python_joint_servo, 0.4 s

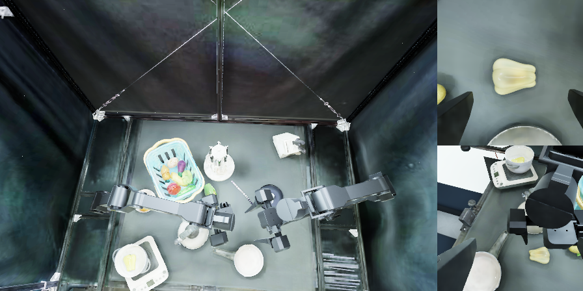R joints -1 70 80 -49 0 -1, -100 -130 308, -23 73 -64, 95 30 1, 86. L joints 5 124 106 -55 -7 -25, -60 -23 84, 8 -31 -95, -96 -28 1, 83. Camera -205 -24 1218, 38 1 -92, 2 -100 0
right.servo_j([-0.014, 1.227, 1.394, -0.859, -0.006, -0.011])
right.gripper.move(0.086)
left.servo_j([0.084, 2.169, 1.850, -0.954, -0.124, -0.429])
left.gripper.move(0.083)

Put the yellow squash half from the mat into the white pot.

left.servo_j([0.091, 2.254, 1.923, -0.988, -0.127, -0.470])
left.gripper.move(0.082)
